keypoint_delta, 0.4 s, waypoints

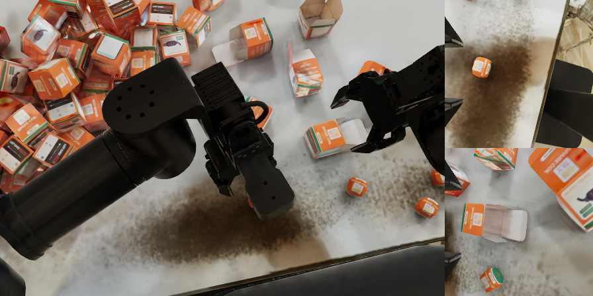R 204 726 245, -39 92 -7, 37 9 -93, 71. L 37 730 159, 16 96 -22, -89 4 -45, 58. Camera 828, 0 96 28, 100 0 0

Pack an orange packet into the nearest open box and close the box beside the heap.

R490507508508508486495494490 L527512504482496504481504483
